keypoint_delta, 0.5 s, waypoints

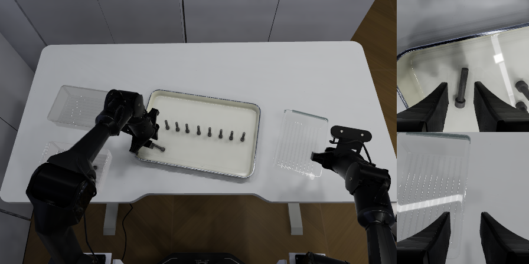R 344 748 291, 12 82 56, 98 0 -21, 29. L -162 827 371, 10 99 0, 38 -4 92, 25. Camera 869, -2 90 44, 100 2 0

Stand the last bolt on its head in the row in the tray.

R500500500496500501505500499 L469516507564482484564484475
